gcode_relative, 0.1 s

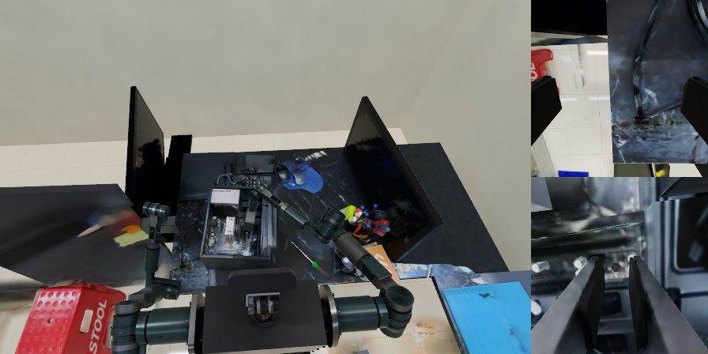R 516 48 46, 2 13 -99, 98 -18 0, 16. L 433 425 136, 3 -1 -100, 1 -100 1, 80. Camera -122 2 1393, 56 -3 -83, -6 -100 0

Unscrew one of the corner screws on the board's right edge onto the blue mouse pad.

T1 G91 G1 X0.2 Y0.1 Z-1.0 A0.0 B0.0 C0.0 S14.4
